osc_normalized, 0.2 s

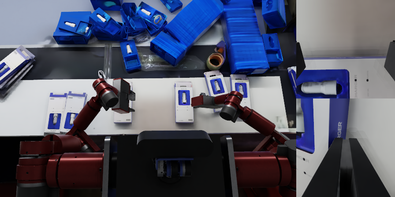R 334 -185 25, 11 47 -88, 4 -88 -47, 0. L 340 145 76, 0 -41 -91, -100 2 0, 78. Camera -16 48 1285, 29 1 -96, -1 -100 -1

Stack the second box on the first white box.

[0.002, 0.071, -0.003, -0.001, 0.000, -0.004, 1.00, -0.004, -0.045, -0.005, 0.000, 0.000, 0.000, -1.00]
